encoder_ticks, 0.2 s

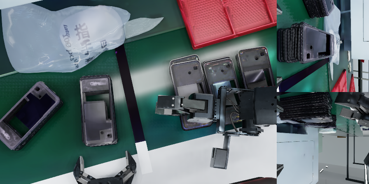R joints -8 -42 55 -87 74 -27 -36, 302 -21 125, 29 96 0, 0 0 100, 89. L joints 0 39 -87 -88 28 -34 65, 230 116 27, 93 -9 -37, -9 -100 0, 100. Camera 180 43 1039, 17 -4 -98, -21 -98 0
1955,1569,2669,1055,2885,1745,1644,89,2042,2493,1063,1042,2366,1660,2783,100

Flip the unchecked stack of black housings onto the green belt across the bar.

1955,1569,2669,1055,2885,1745,1644,90,2051,2509,1056,1015,2351,1667,2801,100
